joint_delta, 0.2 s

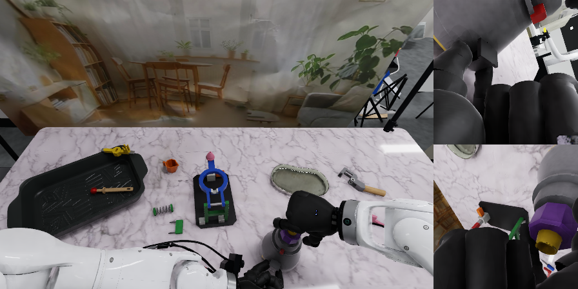R joints -108 -24 81 -120 -82 -33 -3, 342 -207 145, 2 -1 -100, -64 -77 0, 54, tips -32 -115 189, -15 -189 202, -24 -135 99, -2 -129 88, 10 -129 84. L joints 44 -71 20 -83 157 14 8, 276 -164 25, 74 -45 -50, -52 -86 0, 14, tips -7 143 195, 2 159 183, -23 135 90, -9 132 79, 7 126 76. Camera 96 -11 705, 68 0 -73, 0 -100 1

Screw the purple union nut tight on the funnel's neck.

R589498443554440422395503t500500500i500500500 L500500500500500500500487t499499500i500501501
